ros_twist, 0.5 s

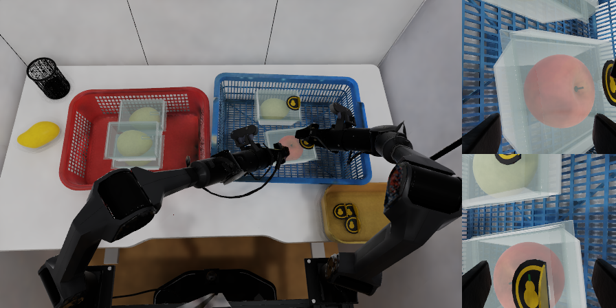R 366 -280 86, 40 56 -73, 0 -80 -61, 77. L 323 -179 76, 42 -65 -64, -9 -73 68, 68. Camera -21 -21 902, 39 -4 -92, -3 -100 3

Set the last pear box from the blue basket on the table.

right_twist: {linear: {x: 0.044, y: -0.005, z: 0.097}, angular: {x: 0.01, y: 0.00, z: -0.01}}
right_gripper: {position: 0.081}
left_twist: {linear: {x: 0.051, y: 0.021, z: 0.096}, angular: {x: 0.03, y: -0.03, z: 0.05}}
left_gripper: {position: 0.071}
